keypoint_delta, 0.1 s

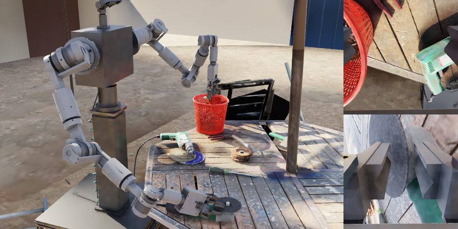R 191 864 1252, 76 49 43, -42 87 -26, 22. L 242 661 2120, -2 100 -3, -36 -3 -93, 74. Camera 948, 0 34 94, 100 0 0

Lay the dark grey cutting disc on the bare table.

R502492501498505499502497501 L500500500500500500500500500
